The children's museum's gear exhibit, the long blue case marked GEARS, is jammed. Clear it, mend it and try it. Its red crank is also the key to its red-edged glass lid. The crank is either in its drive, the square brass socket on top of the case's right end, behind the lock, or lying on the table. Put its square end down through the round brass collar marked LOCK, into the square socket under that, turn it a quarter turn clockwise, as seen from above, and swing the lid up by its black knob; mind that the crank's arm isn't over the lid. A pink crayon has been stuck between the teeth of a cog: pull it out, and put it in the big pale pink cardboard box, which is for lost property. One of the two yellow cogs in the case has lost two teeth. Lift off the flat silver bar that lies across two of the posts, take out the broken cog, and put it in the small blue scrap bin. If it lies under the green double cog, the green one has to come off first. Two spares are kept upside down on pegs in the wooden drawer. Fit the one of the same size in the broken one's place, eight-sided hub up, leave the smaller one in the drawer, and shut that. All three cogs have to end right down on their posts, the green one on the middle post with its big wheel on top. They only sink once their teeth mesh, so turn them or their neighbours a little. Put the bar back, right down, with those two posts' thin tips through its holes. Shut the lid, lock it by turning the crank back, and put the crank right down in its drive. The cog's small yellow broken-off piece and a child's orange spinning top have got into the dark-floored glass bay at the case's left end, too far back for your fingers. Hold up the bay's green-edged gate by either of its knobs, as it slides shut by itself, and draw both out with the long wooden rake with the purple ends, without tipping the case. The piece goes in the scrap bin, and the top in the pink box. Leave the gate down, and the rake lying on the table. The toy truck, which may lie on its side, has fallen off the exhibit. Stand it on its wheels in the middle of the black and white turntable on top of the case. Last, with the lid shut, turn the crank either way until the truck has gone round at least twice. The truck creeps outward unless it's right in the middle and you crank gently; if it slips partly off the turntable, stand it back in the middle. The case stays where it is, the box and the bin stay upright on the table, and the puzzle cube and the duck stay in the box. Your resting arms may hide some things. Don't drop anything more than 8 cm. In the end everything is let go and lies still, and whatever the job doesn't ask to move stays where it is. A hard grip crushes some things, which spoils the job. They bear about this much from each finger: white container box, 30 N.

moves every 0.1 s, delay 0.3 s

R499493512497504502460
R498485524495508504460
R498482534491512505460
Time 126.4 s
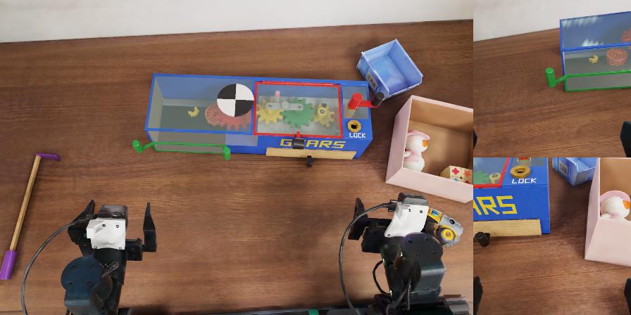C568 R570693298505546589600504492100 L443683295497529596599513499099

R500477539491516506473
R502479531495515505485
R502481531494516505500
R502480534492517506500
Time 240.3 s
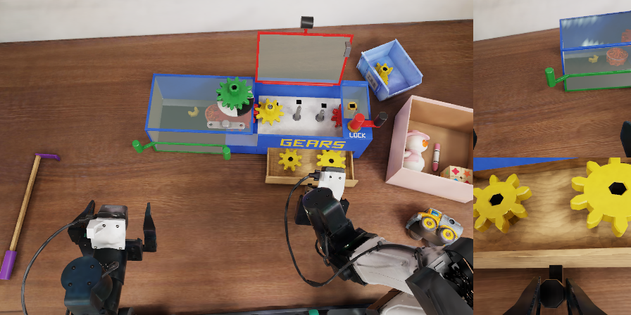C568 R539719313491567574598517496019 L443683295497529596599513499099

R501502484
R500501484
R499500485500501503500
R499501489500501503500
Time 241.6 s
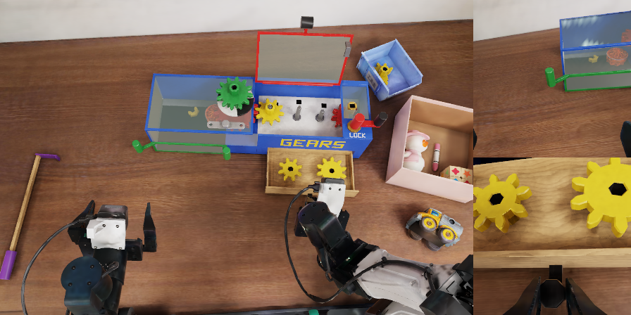C568 R539719307492567574599516497019 L443683295497529596599513499099

hold
hold
hold
R501500500500502501520
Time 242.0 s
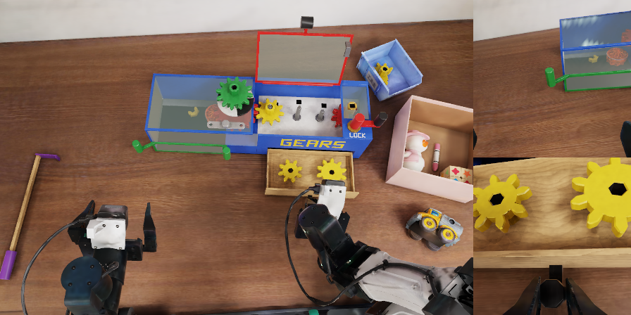C568 R539719307491566574598517497019 L443683295497529596599513499099

R501500500500501501520
R501500501500499498512
R500499502500498496500
R500499502501497496500
R500499502501498496500
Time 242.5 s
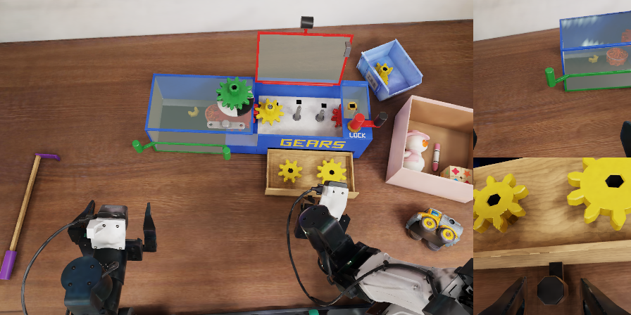C568 R539719306490567574597522493038 L443683295497529596599513499099

R500499502501498496500
R501499502501499497500
R501499502
R500499502
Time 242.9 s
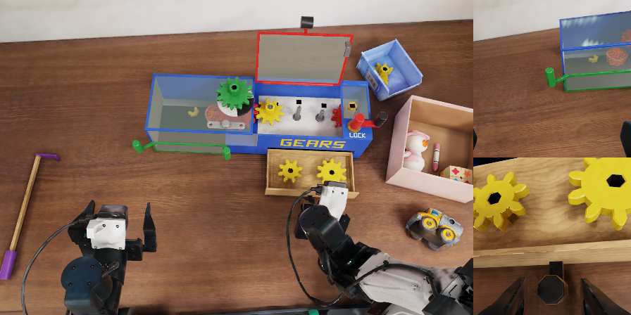C568 R539719306490567574598521494038 L443683295497529596599513499099

R500499502
R500499502
R499498502
R498498502
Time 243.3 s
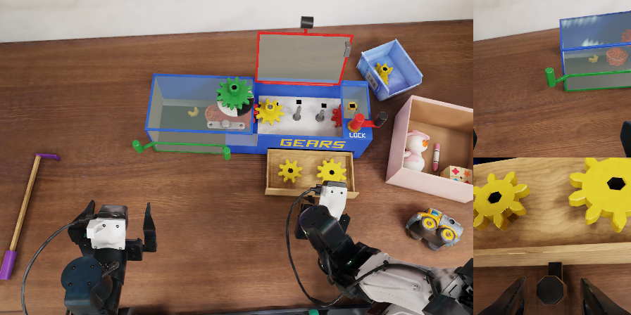C568 R539719306491567574598519495038 L443683295497529596599513499099

R499499501
hold
hold
hold
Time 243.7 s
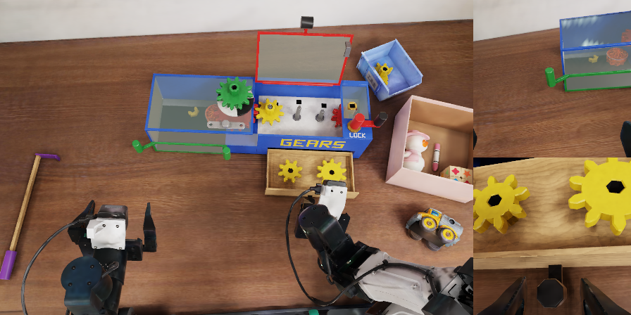C568 R539719307491566574598519495038 L443683295497529596599513499099

R496486502501500501500 L514499504498501500483
R492472504502500503500 L528498508496502499483
R490467507505500505500 L524498508496499499491
R491466506506500505500 L516497509496493499500
R497473498502500502500 L518495511497492499500
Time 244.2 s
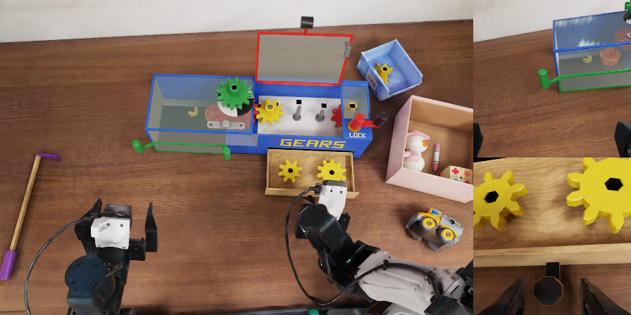C568 R539717306492568573599516495038 L451684296506532595599513489083

R498471495 L527497512495494499500
R497473499503501504500 L518497509497493499500
R504474502503500503500 L519496510497493498500
R513476501501498501500 L524495512498495498500
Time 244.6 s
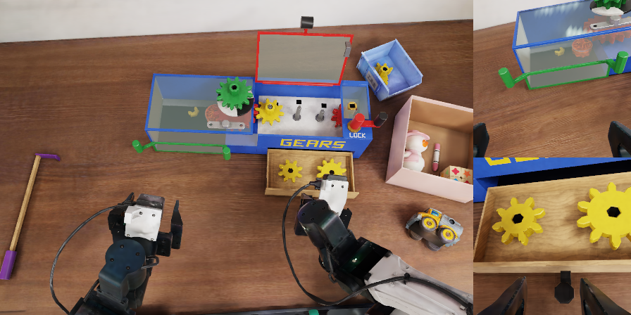C568 R538708306491566574598517496038 L462687298508540591598514485083

R517473502501496500500 L534496513496498498500
R510477503502495501500 L525496510497497498500
R514479503502493499500 L527495511498498497500
R523480503501492497500 L531495512498498497500
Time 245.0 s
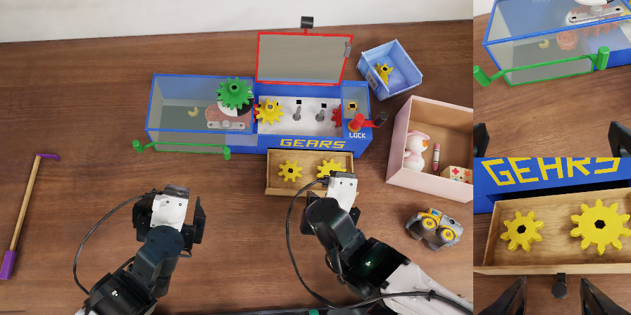C568 R541702306491565575598518496038 L470689301507546588598514485083

R529475504502491497500 L538497513496500497500
R518477504502489498500 L530496511497499497500
R516478503502487497500 L532498509496500497500
R518478503502486496500 L537502508494502498500
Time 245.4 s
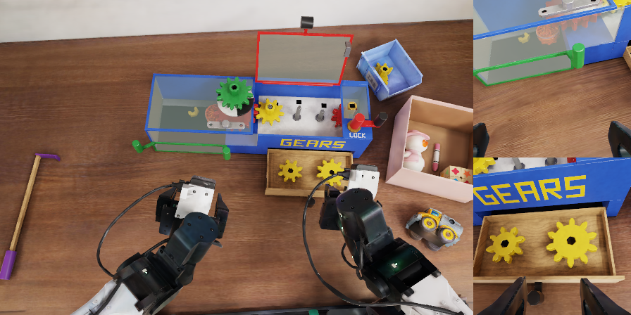C568 R550695308493565576599516496038 L480691304508553584597515481083

R523476503502486496500 L542506507492503499500
R514477503503486497500 L534506505493503498500
R513480504502485498500 L536504505493503497500
R518482504501485498500 L539504507492503498500
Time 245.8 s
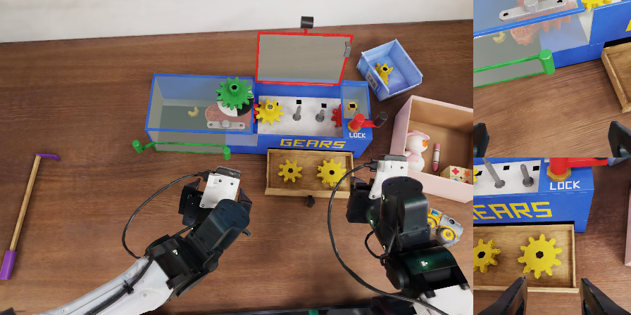C568 R563688310494565576599511498038 L492694307510560579596514478083

R525481505500485498500 L546505508492503498500
R512485504501485498500 L535503506494502497500
R511481505504484498500 L535504505494502497500
R516479504504486498500 L537505506493503498500
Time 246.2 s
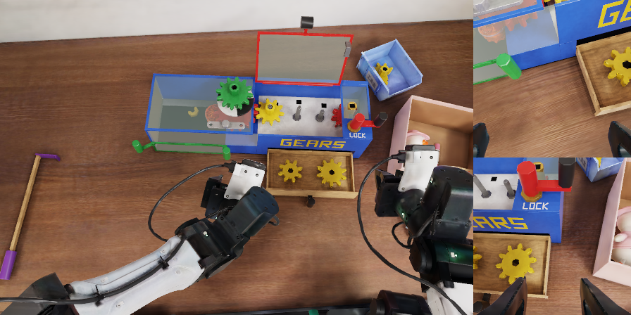C568 R572683311493565576600508503038 L501696309512566574596512474083

R525472507505487497500 L545506508492504499500
R515477506505487498500 L535505505494503499500
R514479504505487498500 L536505505494503498500
R515481501504488498500 L539506505492503498500
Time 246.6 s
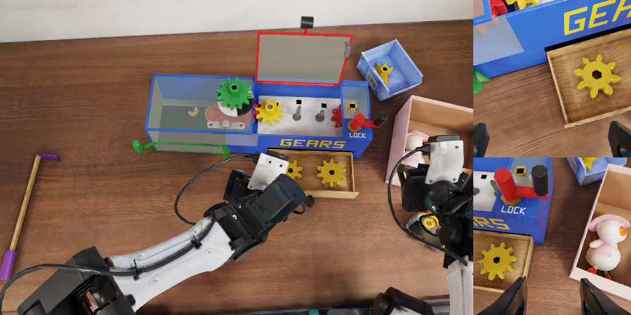C568 R581679313489567573599506509038 L512698312514572568595510470083

R521479502504489497500 L546508507491504499500
R513482502505490498500 L536506504494503498500
R503487502505492499500 L536507504494503498500
R495492501504494500500 L538507504492503499500
